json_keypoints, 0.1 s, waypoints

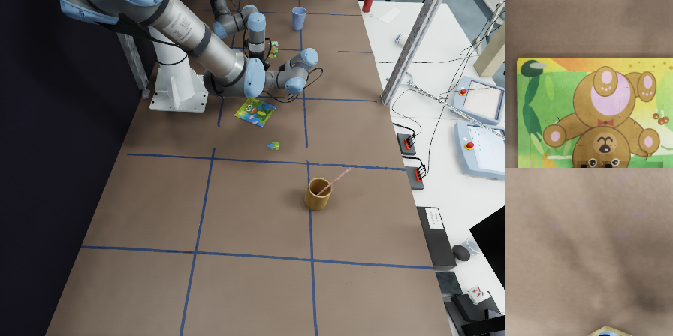R 432 93 19, -53 40 -75, -60 -80 0, 0. L 357 107 17, 0 -1 -100, 96 27 0, 19. Camera 408 -1134 1004, -3 57 -82, 100 5 0
{"right": {"points": [495.0, 44.6, 109.3, 438.0, 100.8, 19.3, 425.9, 84.7, 19.2]}, "left": {"points": [356.2, 107.3, 136.8, 375.3, 111.9, 16.9, 337.8, 101.3, 16.8]}}

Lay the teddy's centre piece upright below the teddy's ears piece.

{"right": {"points": [494.9, 40.9, 105.5, 438.5, 97.1, 15.2, 426.0, 80.9, 15.2]}, "left": {"points": [356.6, 107.7, 137.1, 366.6, 110.2, 17.2, 347.2, 104.8, 17.1]}}
